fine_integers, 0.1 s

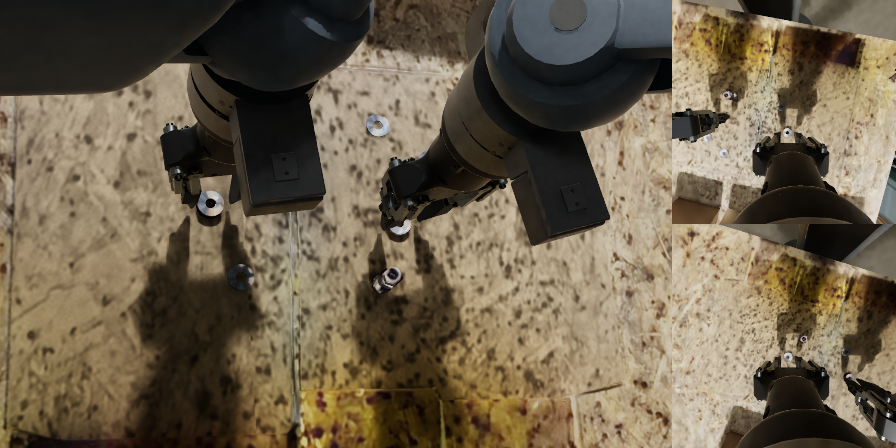R 382 -56 19, 0 0 -100, -23 97 0, 31. L 399 107 21, 0 0 -100, -12 99 0, 31. Camera 148 199 700, 31 -26 -91, -9 -97 25
38154,-5581,1906,-3588,31183,33,3136,39867,10736,2093,1834,-31341,36,3090

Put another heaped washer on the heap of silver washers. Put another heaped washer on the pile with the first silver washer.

38068,-5649,2237,-3581,31201,56,3160,39840,10712,2406,1812,-31341,42,3151
